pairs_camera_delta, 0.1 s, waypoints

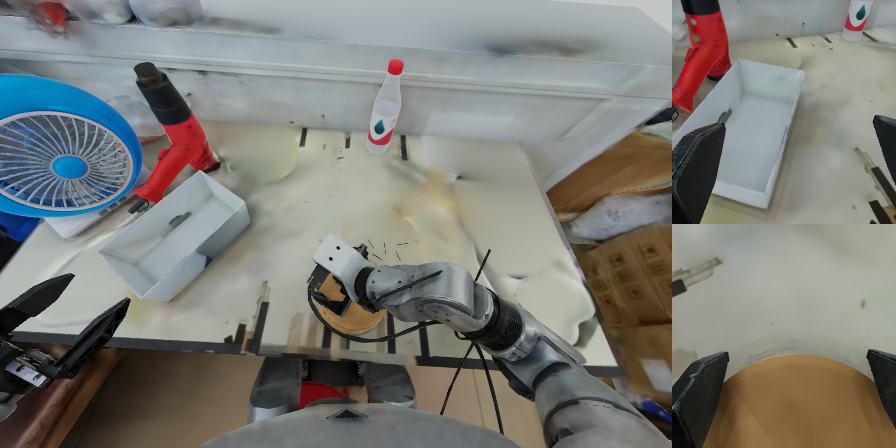R -17 91 431, -60 2 80, 53 -74 41, 82. L -288 83 271, 32 -68 66, 94 30 -14, 82. Camera 473, 4 -47 -88

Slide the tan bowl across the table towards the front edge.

R: position x=+14 y=+17 z=+3 rotation rx=-1.6 ry=+0.8 rz=-2.1 | L: position x=+0 y=+0 z=+0
